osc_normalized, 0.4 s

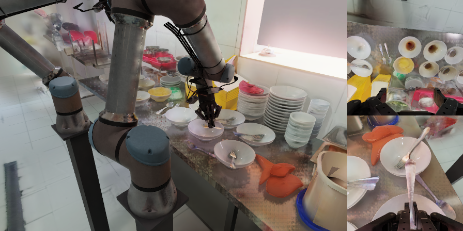R 438 -197 93, -17 -43 -88, -92 38 0, 9. L 379 365 470, 48 0 -88, -3 100 -1, 88. Camera -281 -689 598, 61 63 -47, 72 -70 0

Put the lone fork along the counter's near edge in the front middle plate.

[0.001, -0.003, -0.148, 0.000, 0.000, 0.000, 1.00, 0.000, 0.000, 0.000, 0.000, 0.000, 0.000, -1.00]
